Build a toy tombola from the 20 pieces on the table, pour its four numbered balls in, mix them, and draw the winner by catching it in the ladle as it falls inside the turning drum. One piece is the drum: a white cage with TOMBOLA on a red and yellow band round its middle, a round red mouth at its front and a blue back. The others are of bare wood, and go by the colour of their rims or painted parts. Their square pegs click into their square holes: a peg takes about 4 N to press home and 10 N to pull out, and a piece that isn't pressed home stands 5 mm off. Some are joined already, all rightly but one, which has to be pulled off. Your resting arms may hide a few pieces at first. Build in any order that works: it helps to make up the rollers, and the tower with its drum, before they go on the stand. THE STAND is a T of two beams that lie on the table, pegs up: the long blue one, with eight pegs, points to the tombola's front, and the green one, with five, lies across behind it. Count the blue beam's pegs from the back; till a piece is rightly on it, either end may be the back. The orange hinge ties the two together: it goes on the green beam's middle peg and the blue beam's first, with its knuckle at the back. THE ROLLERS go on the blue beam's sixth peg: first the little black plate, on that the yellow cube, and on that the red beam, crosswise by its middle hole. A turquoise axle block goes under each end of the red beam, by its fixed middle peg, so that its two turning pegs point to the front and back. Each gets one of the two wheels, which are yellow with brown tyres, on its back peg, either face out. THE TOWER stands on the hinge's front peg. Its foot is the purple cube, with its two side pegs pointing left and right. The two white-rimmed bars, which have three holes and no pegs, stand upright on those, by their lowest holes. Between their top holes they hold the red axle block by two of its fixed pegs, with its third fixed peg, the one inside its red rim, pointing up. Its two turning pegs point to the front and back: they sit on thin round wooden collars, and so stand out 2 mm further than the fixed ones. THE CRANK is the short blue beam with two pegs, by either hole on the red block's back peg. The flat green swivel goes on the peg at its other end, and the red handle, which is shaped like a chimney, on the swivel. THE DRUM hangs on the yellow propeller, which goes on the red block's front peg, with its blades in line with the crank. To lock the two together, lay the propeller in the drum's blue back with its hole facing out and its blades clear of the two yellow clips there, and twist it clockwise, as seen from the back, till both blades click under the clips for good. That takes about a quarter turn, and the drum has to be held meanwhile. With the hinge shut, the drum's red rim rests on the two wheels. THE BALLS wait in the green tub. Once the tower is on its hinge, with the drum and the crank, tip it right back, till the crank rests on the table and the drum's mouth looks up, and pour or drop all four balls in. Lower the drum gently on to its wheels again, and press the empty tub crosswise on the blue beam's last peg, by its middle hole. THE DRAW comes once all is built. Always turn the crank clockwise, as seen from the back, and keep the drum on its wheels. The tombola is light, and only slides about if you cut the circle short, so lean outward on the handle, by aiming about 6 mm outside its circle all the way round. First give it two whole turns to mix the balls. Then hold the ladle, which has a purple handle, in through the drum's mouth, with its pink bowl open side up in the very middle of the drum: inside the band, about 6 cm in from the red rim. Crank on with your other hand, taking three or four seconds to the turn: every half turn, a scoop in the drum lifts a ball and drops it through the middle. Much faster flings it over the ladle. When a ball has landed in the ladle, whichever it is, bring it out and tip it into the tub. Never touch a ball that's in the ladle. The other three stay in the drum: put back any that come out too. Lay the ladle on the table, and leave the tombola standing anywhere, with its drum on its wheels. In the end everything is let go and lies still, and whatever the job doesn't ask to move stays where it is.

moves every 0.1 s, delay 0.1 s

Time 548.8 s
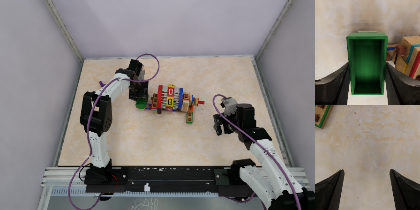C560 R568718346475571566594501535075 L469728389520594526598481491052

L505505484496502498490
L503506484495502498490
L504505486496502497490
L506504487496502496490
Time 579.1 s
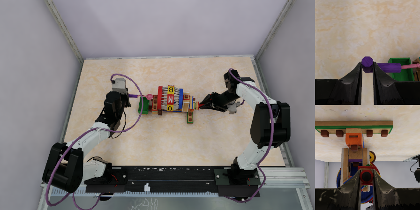C560 R546716368448585504493500400017 L450703385508528596600500492016

R503505499
R503505499
R502504499
R502504499
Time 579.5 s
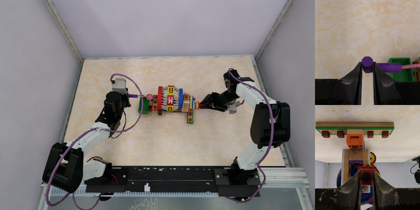C560 R546716369449586504494501400017 L450703385508528596600500492016

R502504499
R502503499
R502503499
R502503499
R502503499
R502503499
R502503499
R501503499
R501502499
R501502499
R501502499
R500502499
R500502499
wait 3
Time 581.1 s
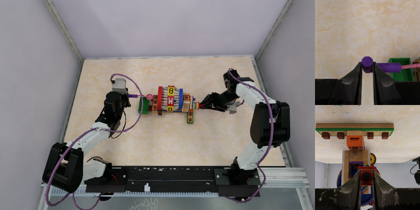C560 R546717369449586504494501400017 L450703385508528596600500492016

hold
hold
L501501498500497500490
R500499500 L502501496500493500490
L512501494500492499490
